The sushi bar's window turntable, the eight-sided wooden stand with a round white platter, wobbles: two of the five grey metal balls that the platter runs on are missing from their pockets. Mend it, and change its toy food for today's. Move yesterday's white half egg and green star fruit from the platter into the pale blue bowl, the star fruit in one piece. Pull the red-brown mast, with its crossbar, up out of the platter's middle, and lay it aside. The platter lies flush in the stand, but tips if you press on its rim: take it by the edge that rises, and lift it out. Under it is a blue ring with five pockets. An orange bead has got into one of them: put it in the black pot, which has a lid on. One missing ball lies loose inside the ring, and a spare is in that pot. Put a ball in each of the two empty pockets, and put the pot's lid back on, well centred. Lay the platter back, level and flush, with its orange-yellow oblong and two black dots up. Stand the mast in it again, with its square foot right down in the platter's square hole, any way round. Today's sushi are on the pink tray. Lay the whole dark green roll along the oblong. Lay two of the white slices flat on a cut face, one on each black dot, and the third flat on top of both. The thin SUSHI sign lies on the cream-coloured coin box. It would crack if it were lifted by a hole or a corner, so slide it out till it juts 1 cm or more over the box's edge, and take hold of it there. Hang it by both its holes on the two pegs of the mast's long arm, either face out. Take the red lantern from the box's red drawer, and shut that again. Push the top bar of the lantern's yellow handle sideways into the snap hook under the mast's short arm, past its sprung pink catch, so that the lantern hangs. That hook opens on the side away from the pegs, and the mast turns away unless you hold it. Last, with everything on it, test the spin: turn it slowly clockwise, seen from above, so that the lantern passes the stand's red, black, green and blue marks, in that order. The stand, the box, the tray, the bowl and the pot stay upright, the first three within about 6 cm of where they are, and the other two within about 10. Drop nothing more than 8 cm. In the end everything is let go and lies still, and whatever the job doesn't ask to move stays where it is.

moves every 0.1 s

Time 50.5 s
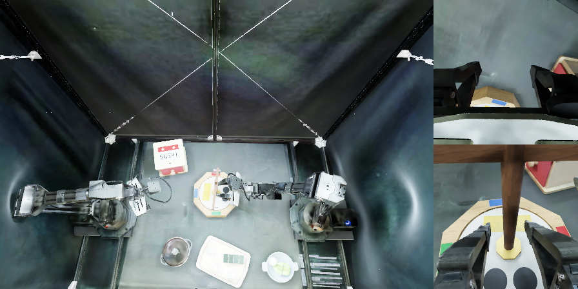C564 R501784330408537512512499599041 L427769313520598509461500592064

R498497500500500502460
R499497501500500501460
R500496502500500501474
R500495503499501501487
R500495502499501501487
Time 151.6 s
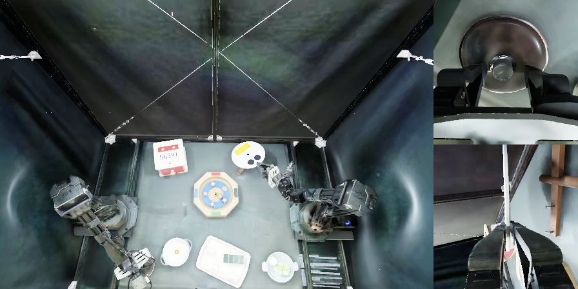C564 R553779362447532579521595476005 L420806249510598485582500558047

L497504506
L497503506
L497503506501500500460
L497503507502499500460
L498501503501500500467
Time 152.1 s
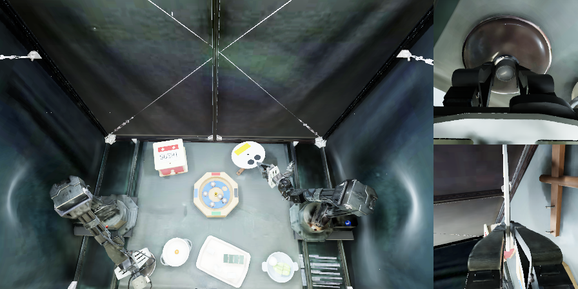C564 R553779362447532579521595476005 L420806249511598485581500558025

L498500501500500501477
L498500501500500501477
L499500502500500500477
L499501502
hold
L499500502
L499500502
L499501503
hold
hold
L499500503
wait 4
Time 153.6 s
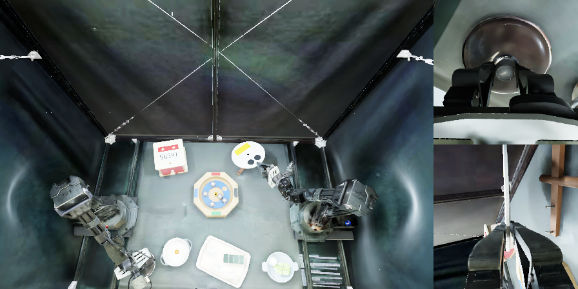C564 R553779362447532579521595476005 L420806249510598485581500558025

L499500502
L499501502
L499501502
hold
hold
L499501501
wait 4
L501475499
L503451497500501499490
L516443499499497499490
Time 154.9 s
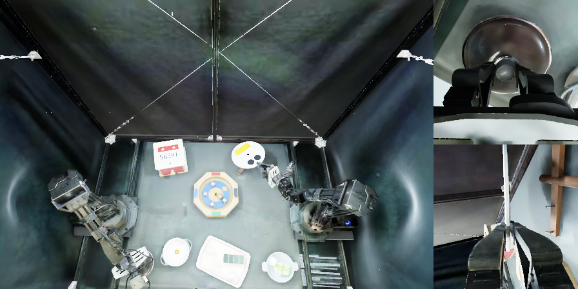C564 R553779362447532579521595476005 L420797250510599486581500558025

L527448502498493499490
L538468508499488499490
L541485511499486500490
L544495511500486500490
L532498507500490500490
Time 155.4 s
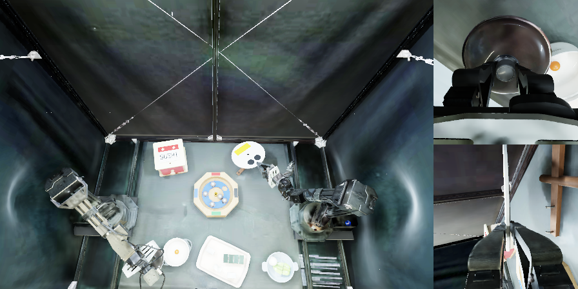C564 R553779362447532579521595476005 L434787254512599488570500571025

L532497507499490499490
L537497508499489499490
L543496510499486499490
L536496508499489499490
L531495507499491499490
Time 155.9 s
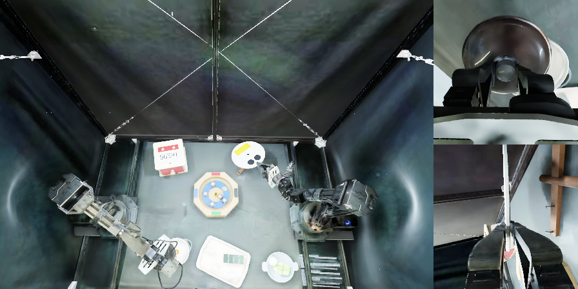C564 R553779362447532579521595476005 L447787259513599490558500581025

L528496506499491499490
L527496506499491498490
L524496505499492498490
L521496504499494498490
L518496504500495499490
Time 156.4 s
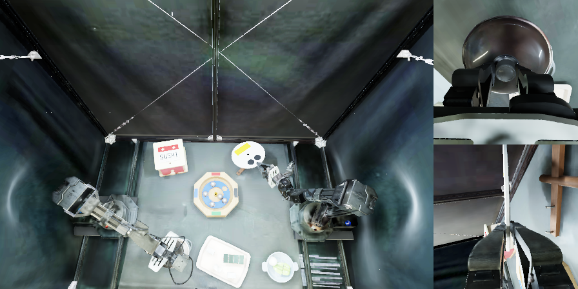C564 R553779362447532579521595476005 L455787261515599492550500587025

L516496502500496499490
L515496502499496498490
L514496502499496498490
L514496502499496498490
L510496500499497499490
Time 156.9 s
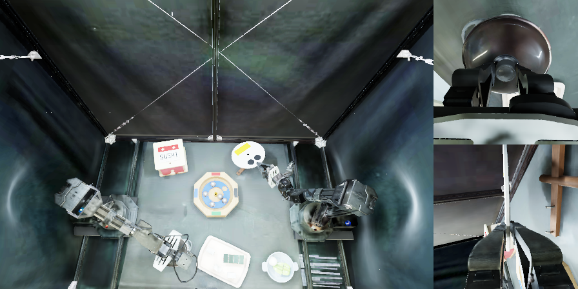C564 R553779362447532579521595476005 L458787262515599493546500589025

L507497499498499499490
L505497499
L506497499
L505497500
L505497500
L505497499
L505497499
L505497499
L505497499
L505497499
L505497500
L504497500
L505497499
L505497499
L505497499
L504497500
L505497500
L505497499
L505497499
L504497499
L505497499
L504497499
L504497500
L504497500
L504497499
L504497500
L504497500
L504497499
L504497499
L504497499
L504497499
L505500500
L506503501500499498490
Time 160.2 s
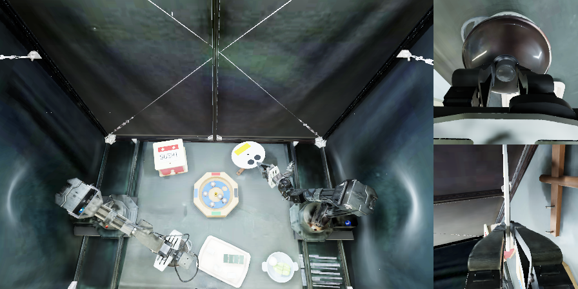C564 R553779362447532579521595476005 L459787262516598491545501589025

L505507502
L502508502
L500508503
L499509503
L500508502
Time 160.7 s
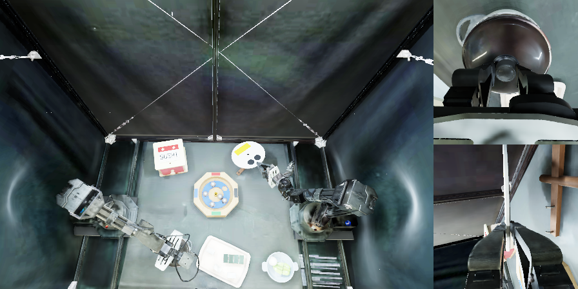C564 R553779362447532579521595476005 L460790262517598491546500589025

L500508502
L500505502
L500503502
L500501502
L499502502
L500501502500500500521
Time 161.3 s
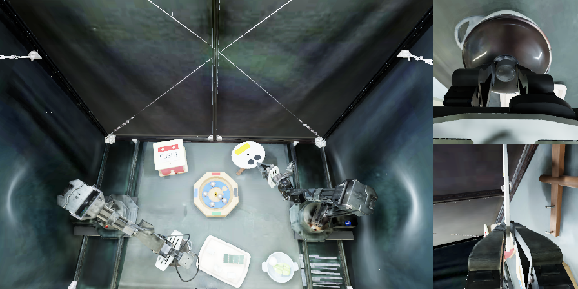C564 R553779362447532579521595476005 L460791262517598491545500589026

L500501502500500500521
L500501500500500501517
L499500499
hold
hold
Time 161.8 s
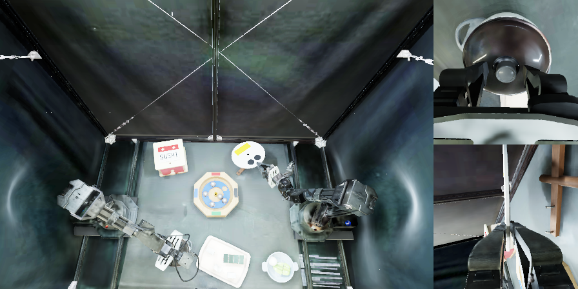C564 R553779362447532579521595476005 L459791262516598492545500589044

hold
L501499498
L501499499
L502499499
hold
L501499499
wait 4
L501498499
L502499499
L501499500
hold
hold
L506479506500499500492
L512459512500498499492
L518468524501497501495
L524486532502496503500
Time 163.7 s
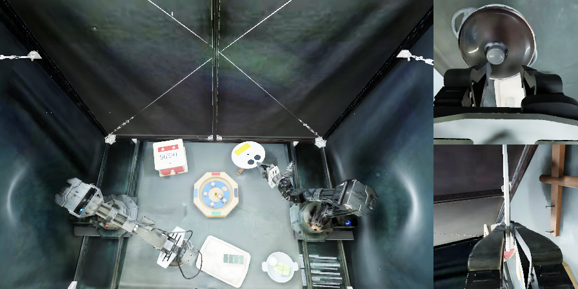C564 R553779362447532579521595476005 L464783266515599493545500589037

L522501532503496504500
L523506533503496505500
L523505532503497504500
L525505535503497504500
L517504526502497503500
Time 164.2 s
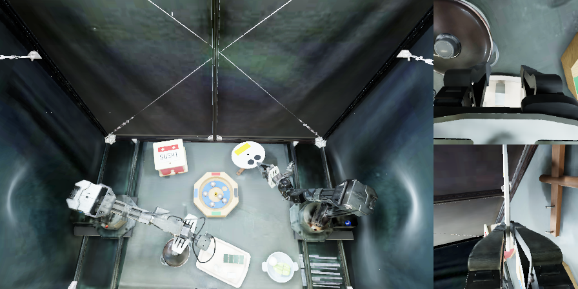C564 R553779362447532579521595476005 L473785280509600497541499591037

L517503526501498502500
L520504529501499502500
L524504535501498503500
L517503526501497503500
L517503525
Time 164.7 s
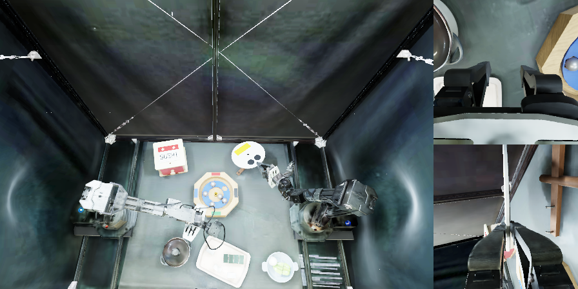C564 R553779362447532579521595476005 L482787291505600499539499592037

L520503528500500502500
L524503535
L517501527500498501500
L517501526501499501500
L520502527
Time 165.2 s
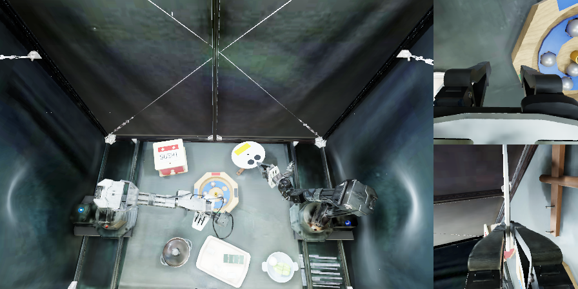C564 R553779362447532579521595476005 L490789302502600500540500592037

L523503534500500501500
L516501528
L517500528500499500500
L521500529500502499500
L523501533
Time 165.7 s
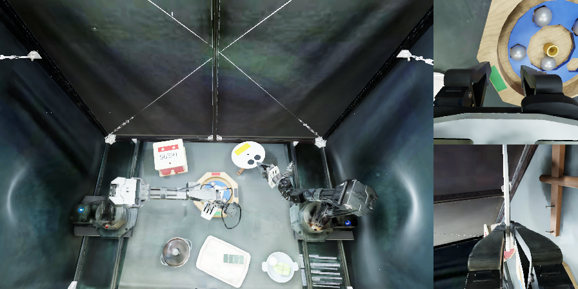C564 R553779362447532579521595476005 L499792313501600500542500591037

L517499528
L515498523500500499500
L514498520
L513497519501501498500
L510497518
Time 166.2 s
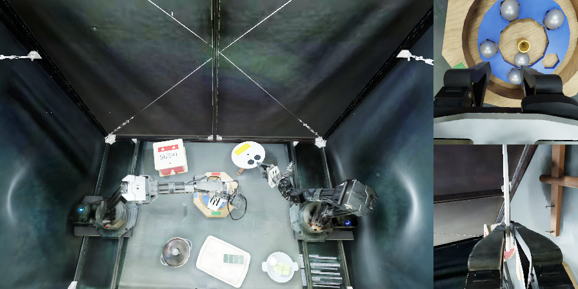C564 R553779362447532579521595476005 L506793322501600500544500590037

L509496515
L508496513500500499500
L506495512
L505495511500501498500
L505494511
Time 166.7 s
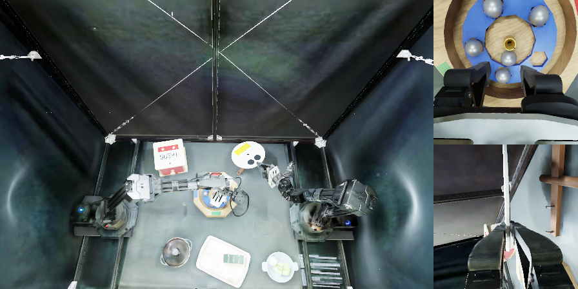C564 R553779362447532579521595476005 L508794326501600500545499589037

L503496507
L501497503500500500500
L501496502
L501495501
L501495502
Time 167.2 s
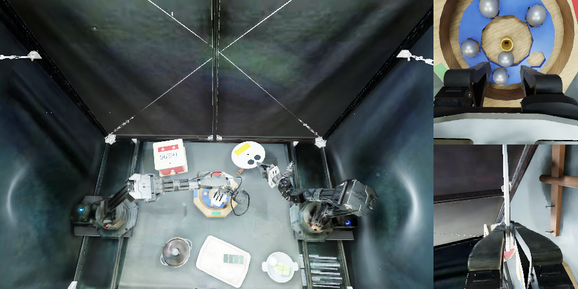C564 R553779362447532579521595476005 L509795327500600500545500589037

L501494502
L501493501
L500494502
L501494502
L501493501
L501493501
L501493501
L501494502
L501494502
L500494502
L501494502
L501492502
L501492502
L501493502
L501493502
L500493502
L501493502
L501494502
L501493502
L500493503
L501493502
L500494502
L500493502
L500494502
L501493502
L501493502
L500494501
L500494502
L500494502
L500494502
L501493502
L500494502
L501494501
L501492502
L500494502
L501494501
L500494501
L499502503
L498510504500499499500
L497510504
L497511505
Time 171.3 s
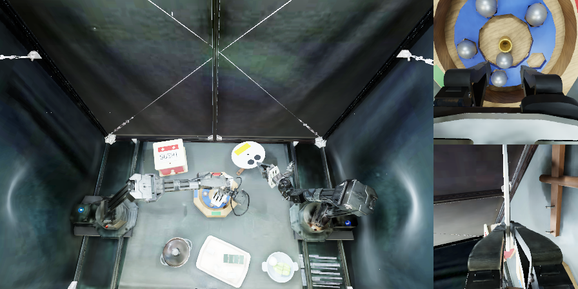C564 R553779362447532579521595476005 L509798327502600500545499589037

L497513503
L496513503
L496511503
L496510503
L497508503
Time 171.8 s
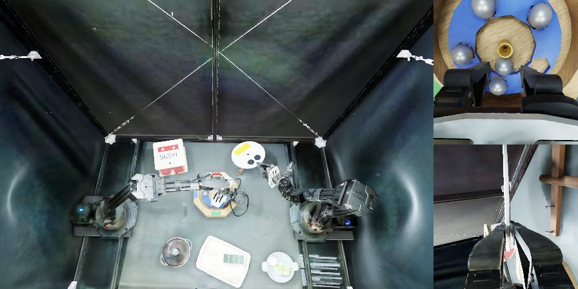C564 R553779362447532579521595476005 L509803327502600500545499589037

L497508502
L496507502
L497504502
L497502503
L496501503
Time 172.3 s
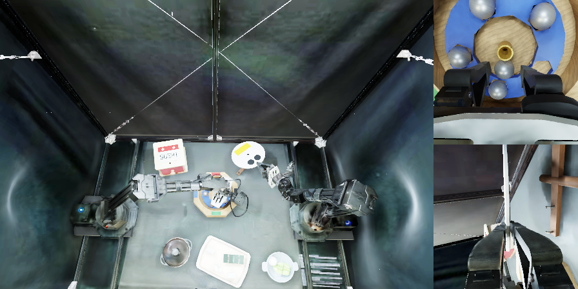C564 R553779362447532579521595476005 L509805327502600500545499589037

L497500502
L496500503500499501492
L497499503500499500492
L499499502500499500484
L500498500500499500484
L500498501500499500485
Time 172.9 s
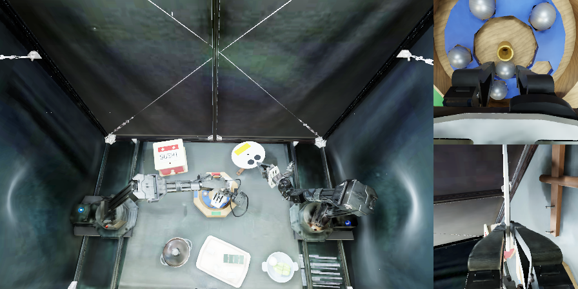C564 R553779362447532579521595476005 L509805327502600500545499589025

L499498500500499500492
L499498501500500500492
L500497500500499500492
L500498501
L500498501
L500498501
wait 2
L500497501
L500497500
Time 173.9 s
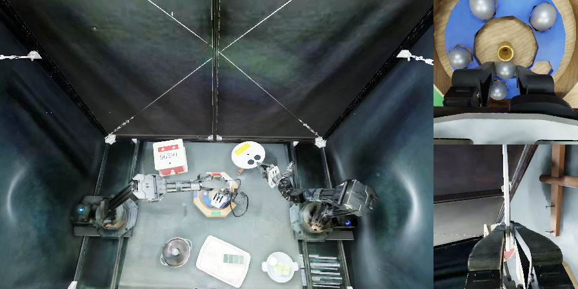C564 R553779362447532579521595476005 L509805327501600500545499589025

L500498501
L500498500
L500498501
L500498501
L500498501
hold
L501498500
L501498501
L501498500
L501498502
L500498500
L500498501
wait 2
L502481500
L502464501500500498490
L504463504500494496490
L505467510501487495490
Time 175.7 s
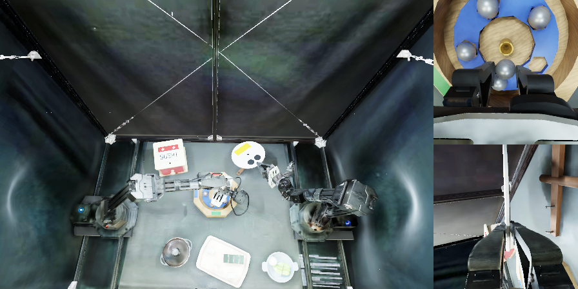C564 R553779362447532579521595476005 L509798327501600500541500591025

L507481513501482494490
L508489513500480494490
L509492513500480494490
L509494513500479494490
L508496512500479495490
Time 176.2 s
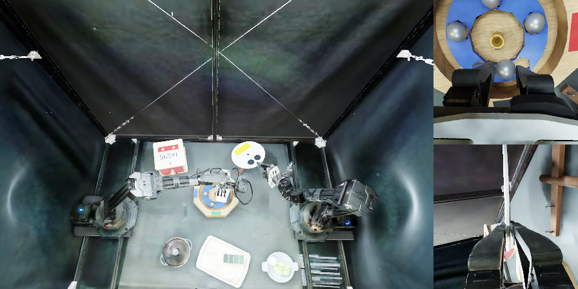C564 R553779362447532579521595476005 L511796332507600501510498599025

L509496512500480495490
L508498512500480495490
L507498512500481495490
L505500509499487496490
L505500509499489497490
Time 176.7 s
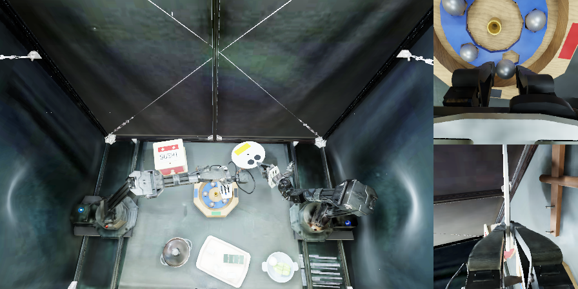C564 R553779362447532579521595476005 L514795336513599503482500598025

L505500508499487497490
L505499509499487497490
L503500505500493498490
L501501501
hold
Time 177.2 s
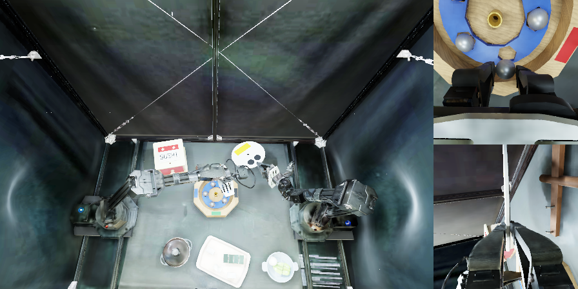C564 R553779362447532579521595476005 L515795337515599503470501595025

hold
hold
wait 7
L499508500499501501490
L497514500499501502490
L497516499
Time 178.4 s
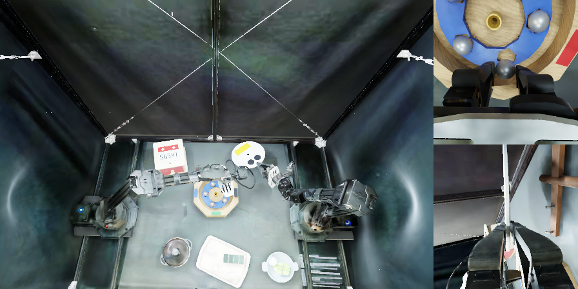C564 R553779362447532579521595476005 L515798337514599503470501595025

L497516499
L499514500
L499511500
L499510500
L499510501
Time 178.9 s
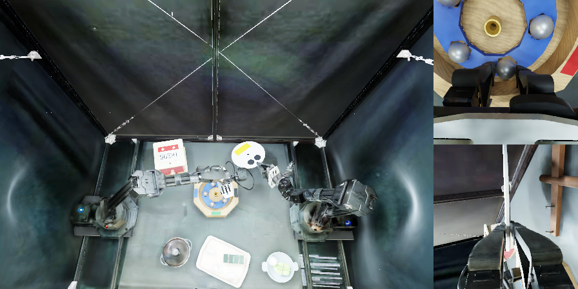C564 R553779362447532579521595476005 L515802337514599503470501595025

L499511501
L499508501
L499505500
L499504500
L499504500
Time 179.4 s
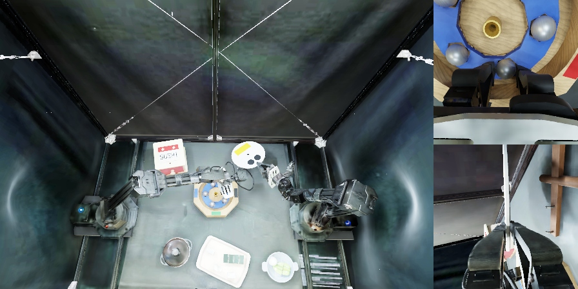C564 R553779362447532579521595476005 L515803337514599503470501595025

L499503500500501501514
L499503500500501501511
L500501501500500500507
L501497501
L501497501
L501498501
L501498501
L501498502
L501497502
L502497501
L502497501
L502497502
L502498502
L502497502
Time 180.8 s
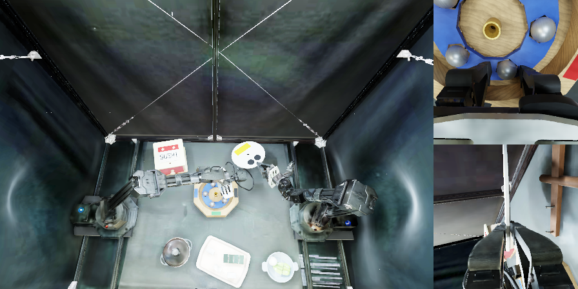C564 R553779362447532579521595476005 L515803337514599503470501595034

L502498501
L501498501
L502498501
hold
L502498501
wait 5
L494478500
L488457498
L477456495500500501500
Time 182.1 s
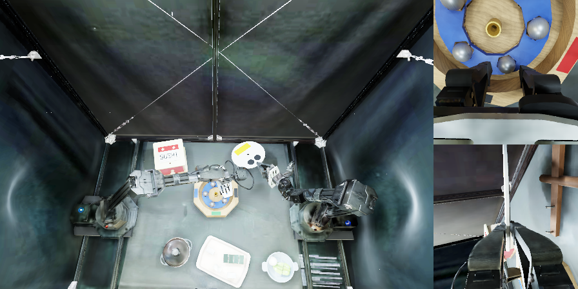C564 R553779362447532579521595476005 L513796337513599503470501596034

L466469489500500503500
L465483488500500504500
L463489487500500504500
L461489485500500504500
L459490483500500504500
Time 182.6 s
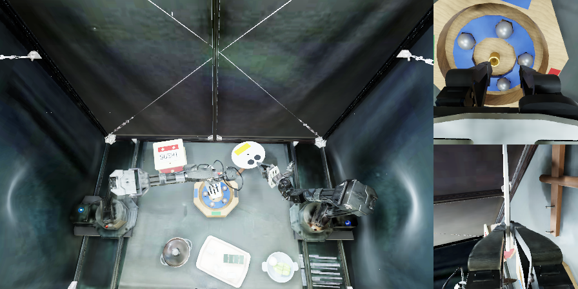C564 R553779362447532579521595476005 L497789333507600503470500595034

L459490482
L458491483500500503500
L457492484500500503500
L471496488
L471496489
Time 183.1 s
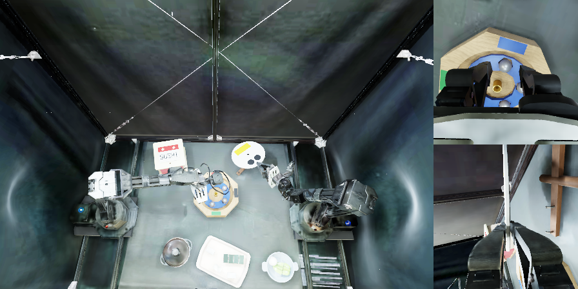C564 R553779362447532579521595476005 L482785328505600502470499596034

L465496488
L459494486500500502500
L471497489
L471498489
L465498487500500501500
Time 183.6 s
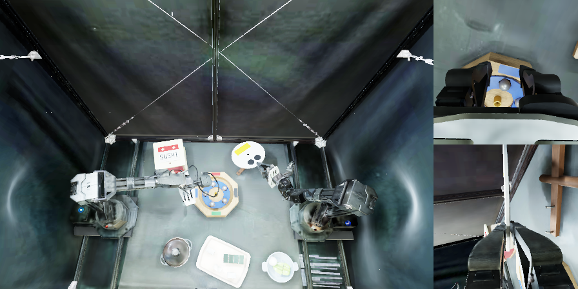C564 R553779362447532579521595476005 L469782324504600502470499595034

L458496486
L471499490
L470500489500500500500
L464500487500500499500
L461498487501500498500
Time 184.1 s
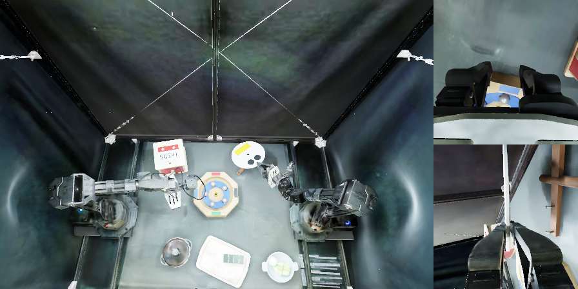C564 R553779362447532579521595476005 L455779320508600503470499595034

L472501489
L475503491501501499500
L476503491501501499500
L477503492500501499500
L480504493500500500500
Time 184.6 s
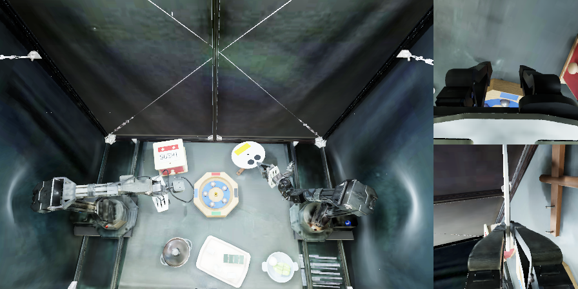C564 R553779362447532579521595476005 L446776317514599505471500596034

L483506494500500500500
L486506495
L488507495500501501500
L488506495
L488507495
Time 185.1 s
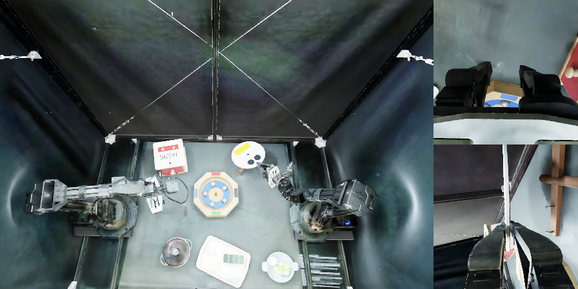C564 R553779362447532579521595476005 L442775316518598505471500596034

L489508496500500502500
L492508497
L494508499499499503500
L495508498499499504500
L496509498499500504500
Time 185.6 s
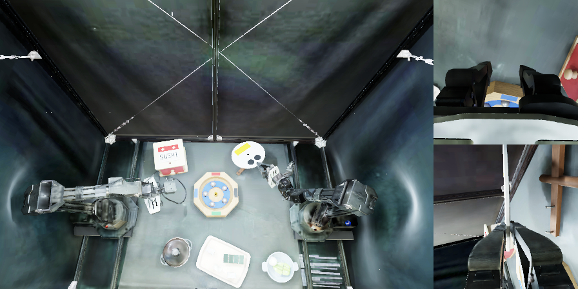C564 R553779362447532579521595476005 L440774316519598505471500596034

L496509498499500503500
L496508498499500503500
L496509498499500503500
L497508499500500503500
L496509499500500504500
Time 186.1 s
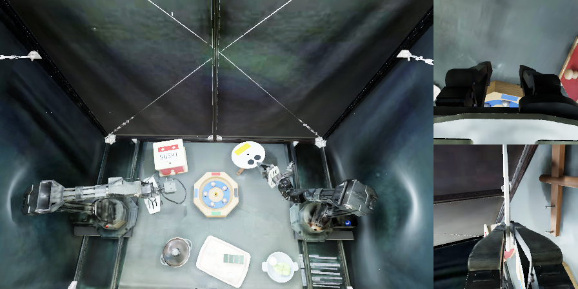C564 R553779362447532579521595476005 L440774316519598505471501596034

L496509499500500504500
L496509499499500504500
L496509499499499504500
L497508499499500503500
L497508499499500503500
L497509499500500503500
L497509499500500503500
